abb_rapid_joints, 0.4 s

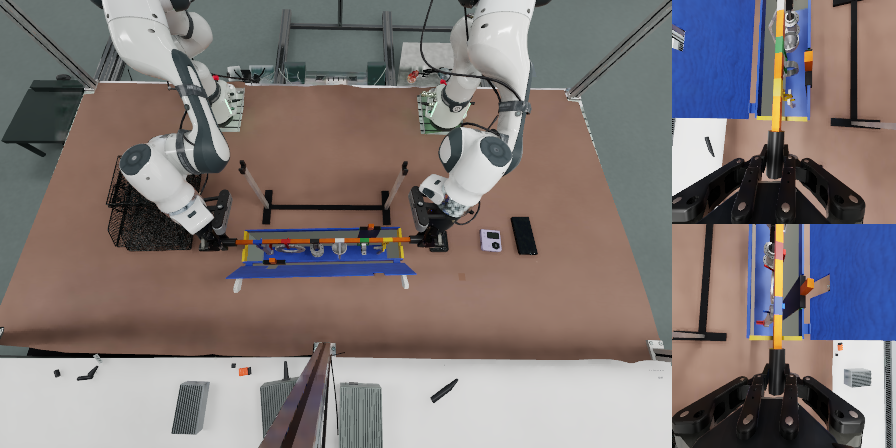R joints 45 20 -30 -106 23 140 -91, 671 -311 248, 25 18 -95, 97 3 26, 27. L joints -52 19 37 -109 -24 141 84, 655 287 253, 27 -17 -95, -96 -4 -27, 27. Camera 868 27 1050, -31 0 -95, -1 100 0
T_ROB_R: MoveAbsJ [44.7,19.7,-29.8,-106.0,23.2,139.7,-91.5], vmax, fine, tool0;
T_ROB_R: g_MoveTo 26.8;
T_ROB_L: MoveAbsJ [-52.5,19.5,36.5,-109.1,-24.5,141.1,84.1], vmax, fine, tool0;
T_ROB_L: g_MoveTo 26.9;

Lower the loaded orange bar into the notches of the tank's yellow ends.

T_ROB_R: MoveAbsJ [44.2,20.1,-29.5,-105.2,23.4,139.3,-92.1], vmax, fine, tool0;
T_ROB_R: g_MoveTo 0.0;
T_ROB_L: MoveAbsJ [-52.2,20.4,36.5,-107.9,-24.3,140.2,84.6], vmax, fine, tool0;
T_ROB_L: g_MoveTo 0.2;
